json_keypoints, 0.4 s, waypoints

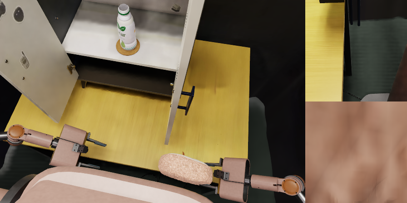R 221 -218 198, 5 79 -61, 100 -6 0, 71. L 205 188 250, 0 -88 -48, -100 0 -1, 78. Camera 68 -43 1132, 41 8 -91, 19 -98 0
{"right": {"points": [215.5, -312.1, 271.2, 175.7, -214.9, 197.5, 266.6, -220.1, 197.8]}, "left": {"points": [205.2, 292.9, 307.7, 156.2, 188.1, 249.4, 253.8, 187.6, 250.0]}}

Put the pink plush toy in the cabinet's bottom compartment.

{"right": {"points": [206.8, -176.7, 271.7, 174.7, -80.3, 199.1, 243.1, -81.7, 199.2]}, "left": {"points": [206.6, 290.9, 309.4, 157.4, 185.7, 251.9, 255.4, 185.1, 252.5]}}
